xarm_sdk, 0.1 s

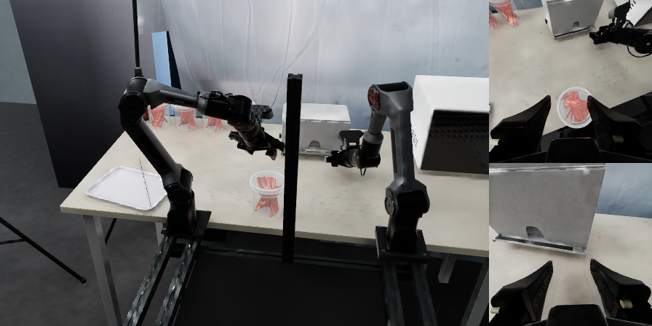R 421 -162 46, 84 25 -48, 29 -96 0, 65. L 141 89 200, 53 -20 -82, -33 -94 2, 65. Camera -966 -34 836, 85 14 -52, 16 -99 0
right.set_servo_cartesian([421.5, -162.0, 45.6, -179.9, -61.1, 16.7])
right.set_gripper_position(550)
left.set_servo_cartesian([141.1, 89.4, 200.3, 178.6, -34.8, -18.5])
left.set_gripper_position(549)

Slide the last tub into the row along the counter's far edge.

right.set_servo_cartesian([421.5, -162.0, 45.6, -179.9, -61.0, 16.8])
right.set_gripper_position(545)
left.set_servo_cartesian([102.4, 92.4, 184.1, 178.5, -32.6, -22.5])
